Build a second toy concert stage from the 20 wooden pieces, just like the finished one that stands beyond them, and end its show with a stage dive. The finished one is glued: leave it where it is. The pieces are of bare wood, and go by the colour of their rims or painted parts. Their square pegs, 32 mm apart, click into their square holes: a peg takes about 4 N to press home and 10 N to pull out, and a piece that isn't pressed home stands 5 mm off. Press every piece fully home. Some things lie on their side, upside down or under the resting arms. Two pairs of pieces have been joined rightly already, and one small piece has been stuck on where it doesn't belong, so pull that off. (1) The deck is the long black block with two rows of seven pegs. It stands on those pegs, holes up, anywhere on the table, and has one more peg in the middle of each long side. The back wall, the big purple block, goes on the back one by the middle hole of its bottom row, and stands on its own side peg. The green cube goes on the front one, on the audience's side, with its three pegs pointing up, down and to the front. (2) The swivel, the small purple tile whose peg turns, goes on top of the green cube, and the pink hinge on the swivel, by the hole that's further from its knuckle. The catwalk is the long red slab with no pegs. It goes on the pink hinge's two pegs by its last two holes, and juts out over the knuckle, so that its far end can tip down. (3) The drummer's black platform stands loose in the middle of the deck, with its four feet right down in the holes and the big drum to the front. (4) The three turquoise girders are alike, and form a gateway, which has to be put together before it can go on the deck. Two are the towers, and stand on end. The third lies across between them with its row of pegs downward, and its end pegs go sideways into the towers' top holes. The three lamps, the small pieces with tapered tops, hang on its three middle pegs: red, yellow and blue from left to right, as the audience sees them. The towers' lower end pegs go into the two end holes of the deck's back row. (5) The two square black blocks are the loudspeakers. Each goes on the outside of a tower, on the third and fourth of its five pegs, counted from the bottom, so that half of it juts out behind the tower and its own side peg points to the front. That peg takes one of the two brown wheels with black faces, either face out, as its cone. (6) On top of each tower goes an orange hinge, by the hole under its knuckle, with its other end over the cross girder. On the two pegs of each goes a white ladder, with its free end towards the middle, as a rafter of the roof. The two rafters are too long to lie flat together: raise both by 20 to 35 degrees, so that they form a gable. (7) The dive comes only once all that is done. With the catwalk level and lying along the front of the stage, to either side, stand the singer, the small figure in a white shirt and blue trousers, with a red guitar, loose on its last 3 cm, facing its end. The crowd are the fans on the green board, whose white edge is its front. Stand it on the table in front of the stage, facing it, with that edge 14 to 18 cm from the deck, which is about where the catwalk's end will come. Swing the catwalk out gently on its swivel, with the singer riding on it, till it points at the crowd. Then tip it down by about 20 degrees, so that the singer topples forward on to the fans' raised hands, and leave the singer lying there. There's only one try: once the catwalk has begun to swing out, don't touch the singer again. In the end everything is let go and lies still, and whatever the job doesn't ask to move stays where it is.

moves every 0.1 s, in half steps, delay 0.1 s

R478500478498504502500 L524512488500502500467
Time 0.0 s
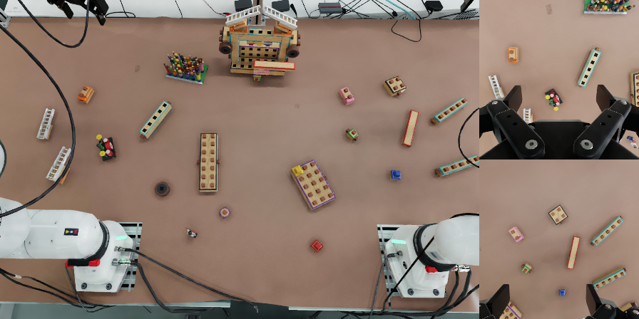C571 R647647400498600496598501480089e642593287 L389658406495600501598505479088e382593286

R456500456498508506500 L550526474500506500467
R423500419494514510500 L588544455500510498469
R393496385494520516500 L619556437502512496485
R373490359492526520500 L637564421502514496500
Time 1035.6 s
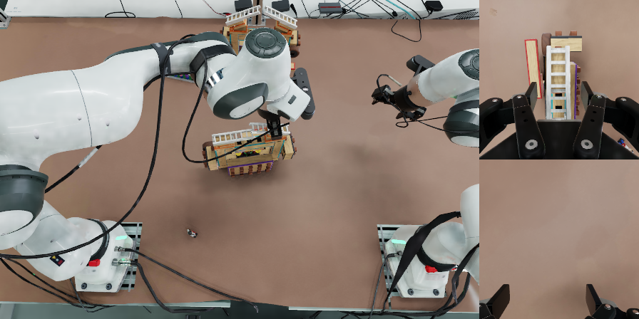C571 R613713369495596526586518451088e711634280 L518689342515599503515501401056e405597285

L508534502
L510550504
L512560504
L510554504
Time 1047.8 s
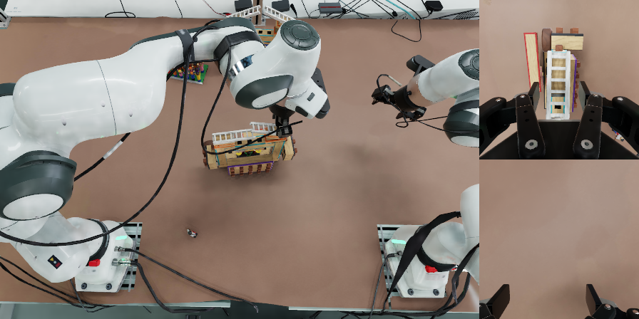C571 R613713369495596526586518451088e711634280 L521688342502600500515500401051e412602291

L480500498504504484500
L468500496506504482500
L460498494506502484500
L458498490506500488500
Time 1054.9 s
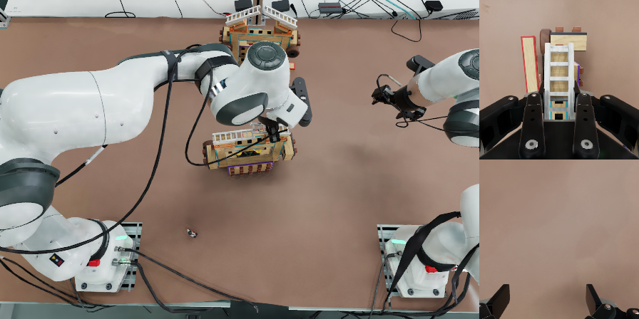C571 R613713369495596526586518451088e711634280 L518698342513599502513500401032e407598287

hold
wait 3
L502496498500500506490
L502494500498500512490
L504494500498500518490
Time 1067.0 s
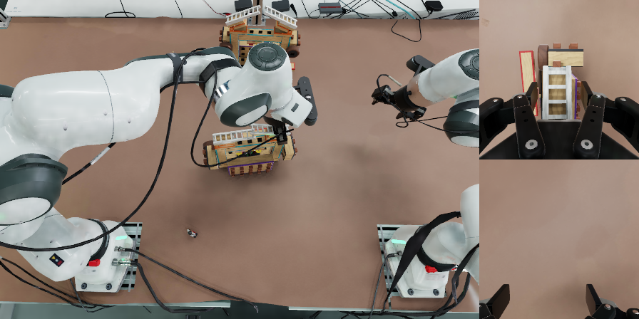C571 R613713369495596526586518451088e711634280 L524699342519598501513499401055e409599289

L512510506
L512508506
L512508506
L512508506
L510508508
L510504508
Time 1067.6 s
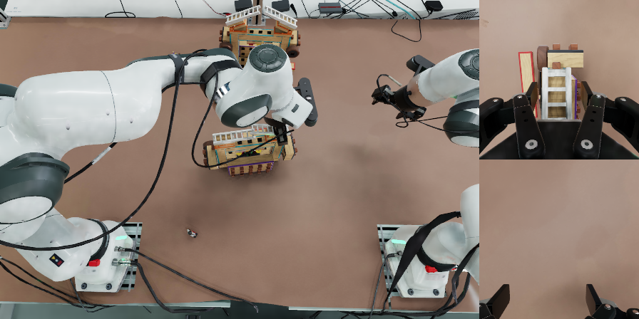C571 R613713369495596526586518451088e711634280 L525700342520598502513499401055e409600289

L508500508
L506498506
L502496504
hold
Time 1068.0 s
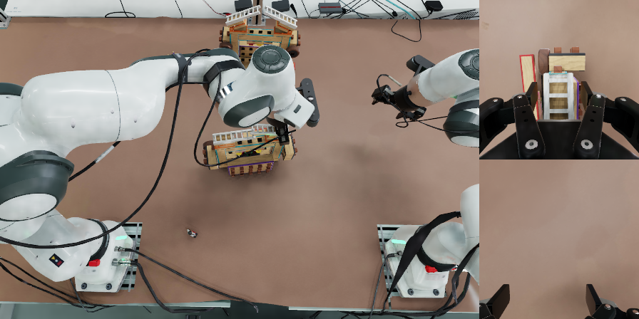C571 R613713369495596526586518451088e711634280 L526701343519598502512500401055e410601290

L496498500
L494500500
L494500498
L494500498
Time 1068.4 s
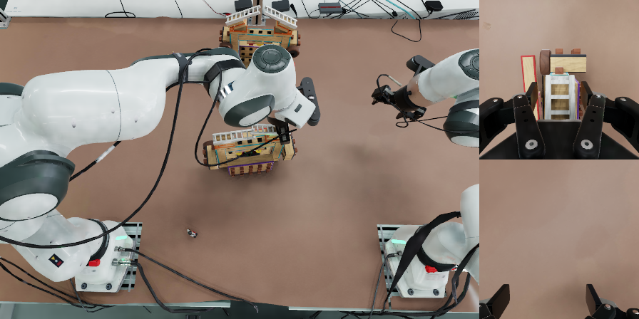C571 R613713369495596526586518451088e711634280 L526700343519598503513500401055e410601291

L496500498
L496500498
hold
hold
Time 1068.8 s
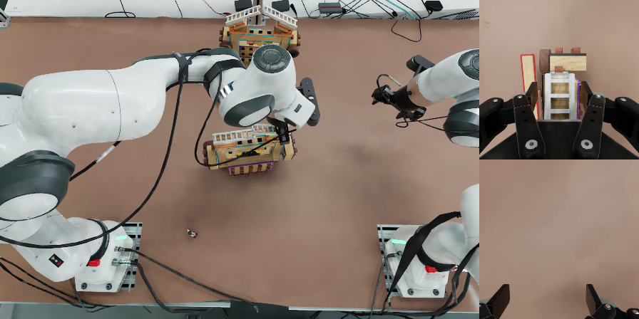C571 R613713369495596526586518451088e711634280 L526701343519598502513500401055e410601291

L498498500500500500460
L498498500500500500460
L498498500500500500460
L498498500500500500462
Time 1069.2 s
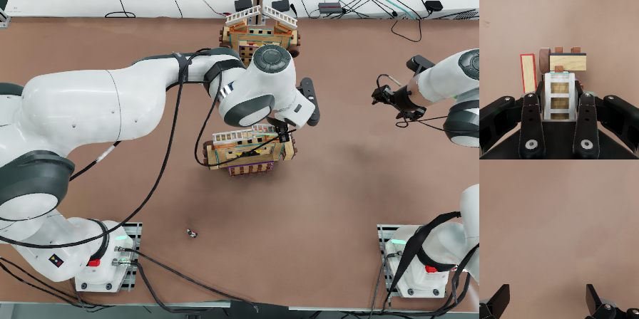C571 R613713369495596526586518451088e711634280 L526701343519598502513500401035e410601291

L498498500500500500468
L498498500500500500468
L498498500500500500468
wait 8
L498502498
L496506498
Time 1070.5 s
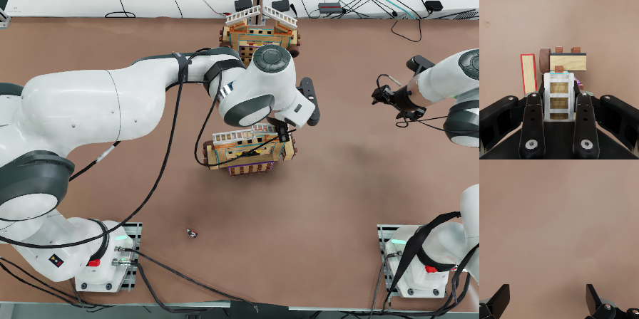C571 R613713369495596526586518451088e711634280 L526700343519598502513500401032e410601290

L494512496
L492518496
L490524494
L488530492
L486532492
L484538490498500502490
L486538490498500504490
L486538492498500508490
L486538492494500506490
L486538494490500504490
L484538494492500500490
L482536492494500494490
L482538490498500494490
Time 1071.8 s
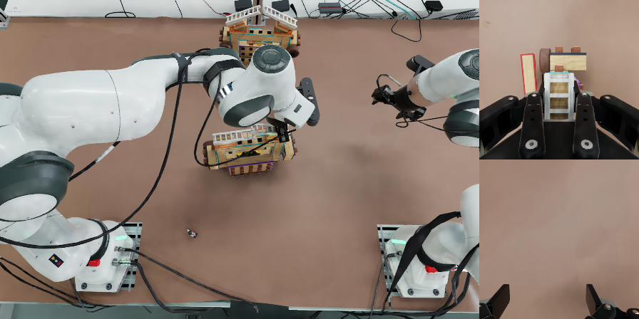C571 R613713369495596526586518451088e711634280 L526701343519598502514500401032e410600290

L482536488504502494490
L484534488506502502490
L484532488506502510490
L484532490500500514490
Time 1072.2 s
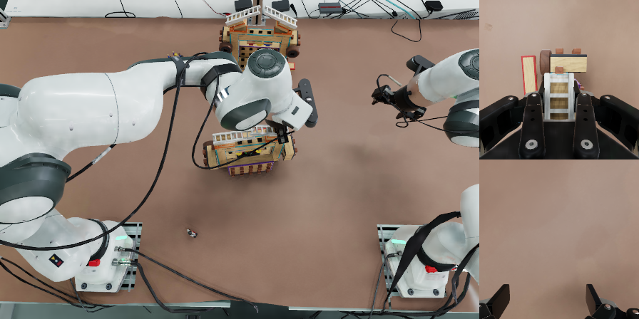C571 R613713369495596526586518451088e711634280 L526701343521598505514502401032e409600289

L486532492494500516490
L486532494488500512490
L488532498486500506490
L492534498490500500490
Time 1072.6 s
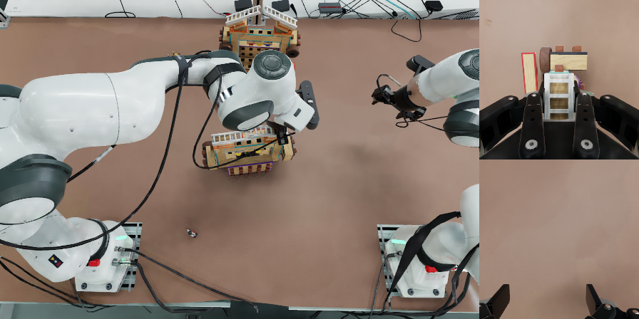C571 R613713369495596526586518451088e711634280 L525701342518598505514502401032e410600289

L492532494494500498490
L496522496
L500514498
L502508500
L506502502496502496490
L506502502
L506502502
L506502502
L506504502
L506504500
L506504500
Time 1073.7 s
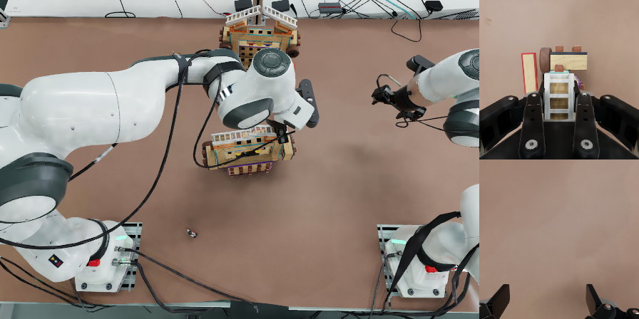C571 R613713369495596526586518451088e711634280 L525701343518598504514501401032e410600290

L506504500
L506504498
L506504498
L506504498
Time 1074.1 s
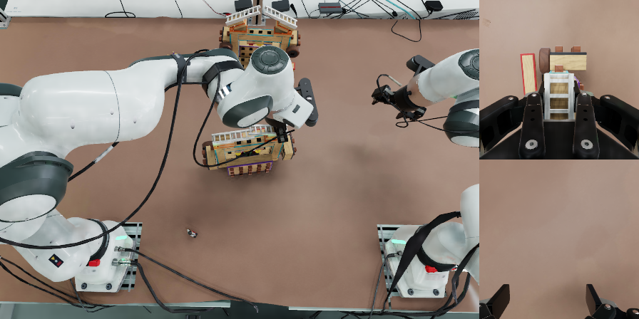C571 R613713369495596526586518451088e711634280 L525701343519598503514500401032e410600290

L506504498
L506504498
L504504498
L504504498
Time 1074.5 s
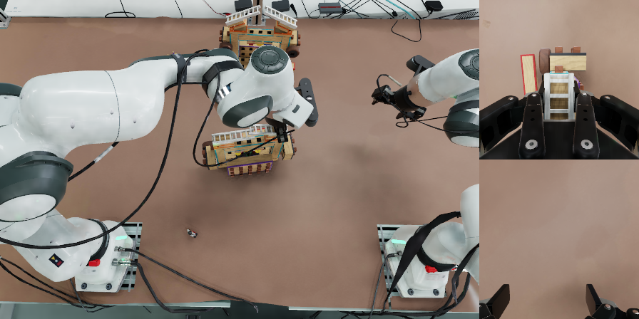C571 R613713369495596526586518451088e711634280 L525701343519598503513500401032e410600290

L504504498
L502504498
hold
hold
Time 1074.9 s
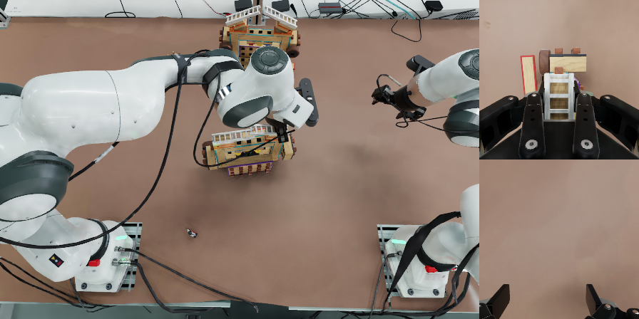C571 R613713369495596526586518451088e711634280 L526701343520598503513500401032e410600290

L496506498
L494508498
L490514496498500504490
L486522496498500506490
L482526494498500510490
L480532494496498512490
L476536494496498514490
L474540492496498516490
L474540492496498518490
L474540492496496520490
L474540494492498518490
L474538494490500516490
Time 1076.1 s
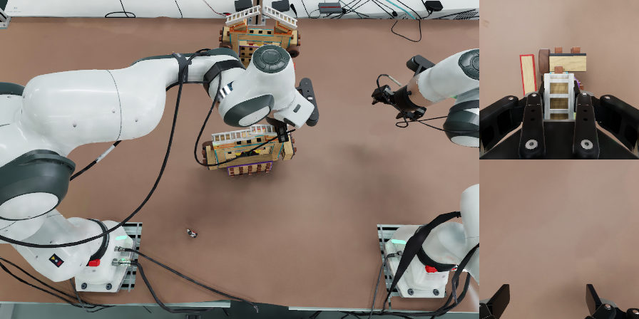C571 R613713369495596526586518451088e711634280 L526702343518598502513499401032e410601291

L476534494492502510490
L478530496496504506490
L478530494500502506490
L478530492506496506490
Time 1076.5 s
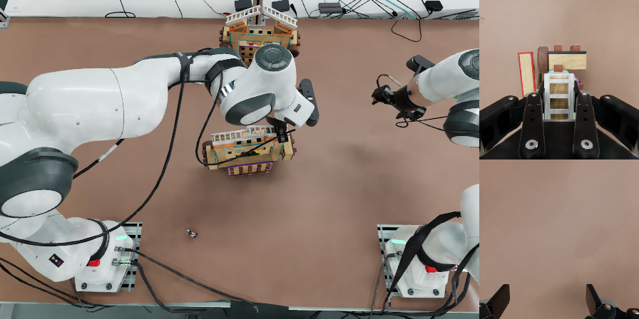C571 R613713369495596526586518451088e711634280 L525703343517599500513498401032e411601292

L478530492508494508490
L478530492510494512490
L480530492506498514490
L480530496500502516490
